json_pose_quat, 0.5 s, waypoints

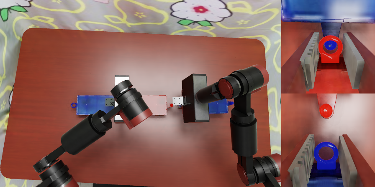R 390 -145 63, 0 17 -98, 100 0 0, 21. L 392 69 48, 0 8 -100, 100 0 0, 21. Camera 294 2 805, 18 0 -98, -1 -100 0
{"right": {"position": [0.390, -0.145, 0.063], "rotation": [0.060, -0.706, -0.703, -0.063], "gripper": 0.021}, "left": {"position": [0.392, 0.069, 0.048], "rotation": [0.030, -0.708, -0.705, -0.029], "gripper": 0.021}}

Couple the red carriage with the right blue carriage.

{"right": {"position": [0.390, -0.140, 0.062], "rotation": [0.060, -0.707, -0.702, -0.064], "gripper": 0.000}, "left": {"position": [0.392, 0.069, 0.045], "rotation": [0.031, -0.708, -0.705, -0.030], "gripper": 0.000}}
